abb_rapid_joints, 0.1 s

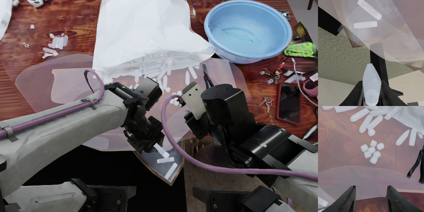R joints 35 61 35 -22 8 -11, 259 -75 137, 63 28 -73, 60 -76 23, 34. L joints -33 90 50 -52 27 -81, 160 32 64, -28 -37 -89, 75 -66 4, 16. Camera 67 10 574, 42 4 -91, 3 -100 -3
T_ROB_R: MoveAbsJ [34.9,60.9,35.0,-21.6,7.6,-11.5], vmax, fine, tool0;
T_ROB_R: g_MoveTo 34.3;
T_ROB_L: MoveAbsJ [-33.1,90.4,50.4,-51.5,27.5,-81.0], vmax, fine, tool0;
T_ROB_L: g_MoveTo 16.0;

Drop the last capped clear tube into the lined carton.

T_ROB_R: MoveAbsJ [30.8,59.3,34.5,-25.3,2.8,-15.9], vmax, fine, tool0;
T_ROB_R: g_MoveTo 33.7;
T_ROB_L: MoveAbsJ [-40.6,85.1,43.8,-45.2,22.9,-96.3], vmax, fine, tool0;
T_ROB_L: g_MoveTo 1.5;
